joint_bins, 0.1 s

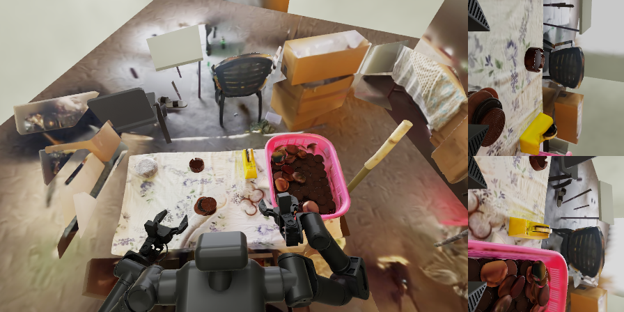R joints 7 -47 -26 -157 -125 60 -77, 375 -234 281, 82 11 -57, 15 -99 2, 108. L joints 49 44 14 -139 46 11 4, 387 223 135, 87 -36 -33, -33 -93 15, 108. Camera -130 -41 1348, 57 -2 -82, -4 -100 -1

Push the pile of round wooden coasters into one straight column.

128 128 128 128 128 128 128 255 128 146 132 130 148 127 133 255
